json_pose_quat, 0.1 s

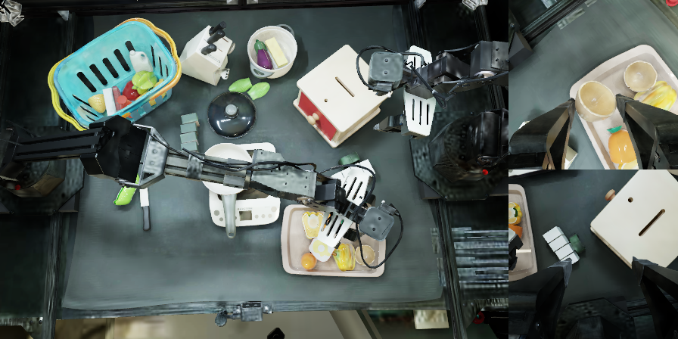R 42 -250 213, 8 42 -90, 99 -17 1, 61. L -145 -237 82, -19 -64 -74, -85 48 -19, 41. Camera -257 -11 935, 26 0 -97, -3 -100 0
{"right": {"position": [0.042, -0.250, 0.213], "rotation": [0.138, -0.744, -0.631, -0.170], "gripper": 0.061}, "left": {"position": [-0.145, -0.237, 0.082], "rotation": [0.252, 0.441, -0.823, 0.253], "gripper": 0.041}}

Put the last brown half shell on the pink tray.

{"left": {"position": [-0.149, -0.239, 0.066], "rotation": [0.252, 0.442, -0.823, 0.253], "gripper": 0.000}}
